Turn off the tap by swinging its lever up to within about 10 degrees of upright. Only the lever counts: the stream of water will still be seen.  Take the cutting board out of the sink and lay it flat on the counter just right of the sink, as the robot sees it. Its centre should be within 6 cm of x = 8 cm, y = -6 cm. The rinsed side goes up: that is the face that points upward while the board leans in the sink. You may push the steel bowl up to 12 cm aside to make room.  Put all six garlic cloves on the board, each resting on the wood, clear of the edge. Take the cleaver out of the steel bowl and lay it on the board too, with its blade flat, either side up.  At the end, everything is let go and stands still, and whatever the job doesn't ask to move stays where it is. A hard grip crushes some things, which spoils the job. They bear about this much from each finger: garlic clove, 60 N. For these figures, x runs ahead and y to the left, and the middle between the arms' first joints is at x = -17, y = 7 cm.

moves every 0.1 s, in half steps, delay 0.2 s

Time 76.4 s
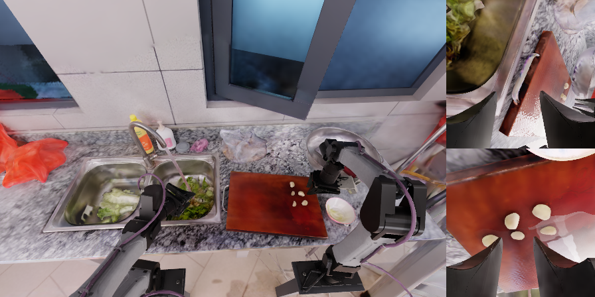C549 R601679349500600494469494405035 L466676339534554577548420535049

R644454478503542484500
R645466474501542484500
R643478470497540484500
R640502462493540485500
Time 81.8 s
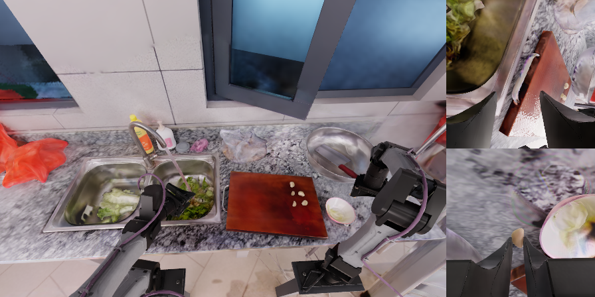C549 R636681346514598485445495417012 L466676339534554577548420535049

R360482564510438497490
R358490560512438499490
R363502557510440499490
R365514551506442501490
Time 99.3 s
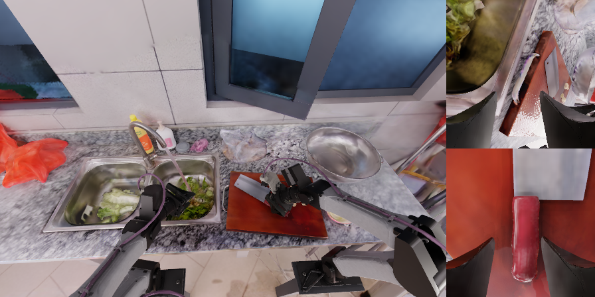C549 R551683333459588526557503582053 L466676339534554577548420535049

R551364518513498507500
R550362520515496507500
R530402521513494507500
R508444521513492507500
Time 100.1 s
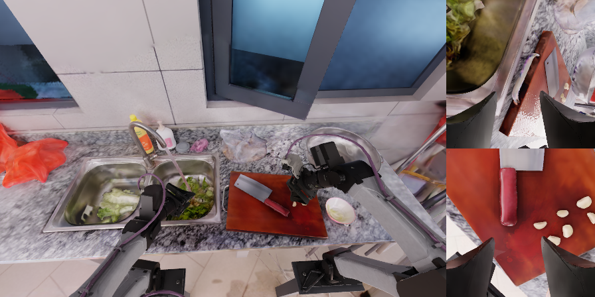C549 R563659333458586528557501582053 L466676339534554577548420535049

R499484508
R500488504
R500494502
hold
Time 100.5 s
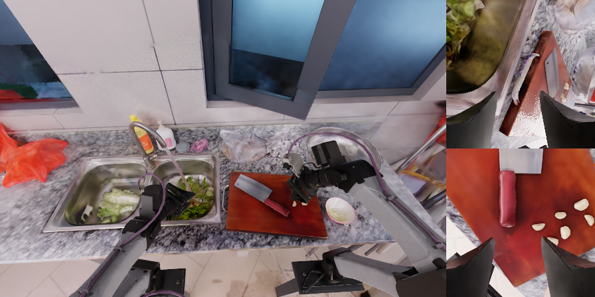C549 R562657334456585529557501582053 L466676339534554577548420535049

hold
hold
hold
hold
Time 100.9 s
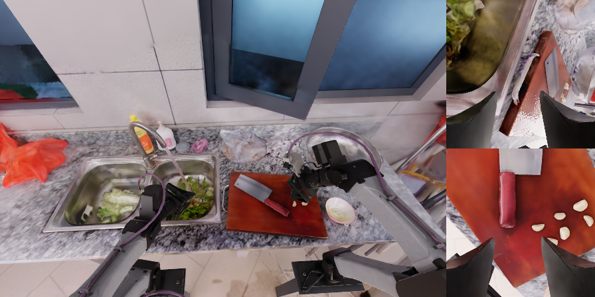C549 R562657334456585529557501582053 L466676339534554577548420535049

hold
hold
hold
hold
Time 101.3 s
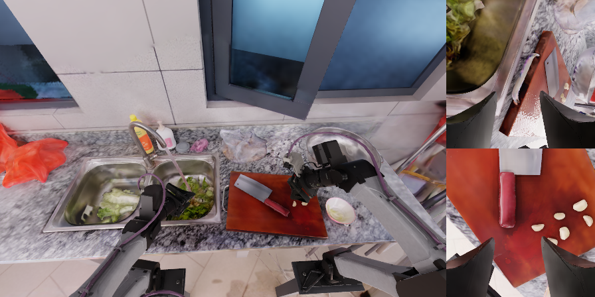C549 R562657334456585530557501582053 L466676339534554577548420535049

hold
hold
hold
hold
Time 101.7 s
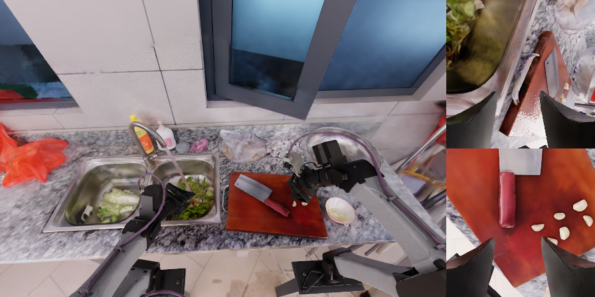C549 R562657334456585530557501582053 L466676339534554577548420535049

done
